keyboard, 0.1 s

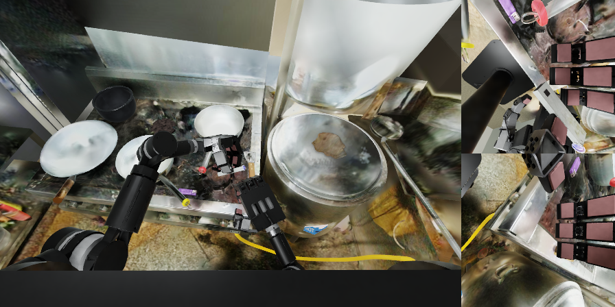R 29 802 347, -93 25 26, 30 14 94, 38, tips -24 92 160, -33 129 158, -38 152 135, -35 170 109. L -2 699 432, 92 8 -39, -13 -87 -48, 16, tips -20 -99 156, -24 -127 145, -40 -133 111, -39 -150 84. Base. Camera 871, -1 81 59, 100 1 0

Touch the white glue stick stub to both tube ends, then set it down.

R> d1 f11 w1 l1 x16 thumb 2 1 -1 index -2 -14 -13 middle -2 -15 -13 ring -2 -15 -12 L> x1
